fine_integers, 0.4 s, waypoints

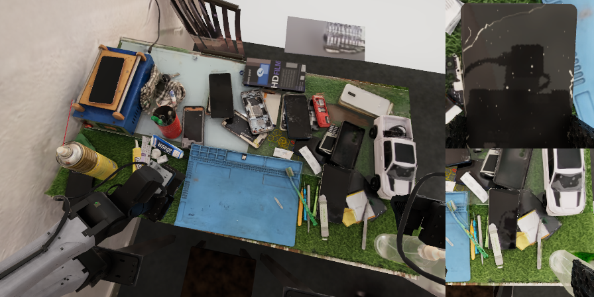R 273 -356 298, 45 0 -89, -3 -100 -1, 94. L 220 192 51, 31 -11 -95, -34 -94 -1, 73. Camera 183 -2 746, 28 5 -96, 19 -98 0
27266,-35583,29826,-30529,426,-7277,9400,22019,19184,5070,30020,-5321,5053,7330

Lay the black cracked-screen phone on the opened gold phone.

27262,-35581,29833,-30528,426,-7279,9400,22559,20358,3364,30088,-4797,5143,5762
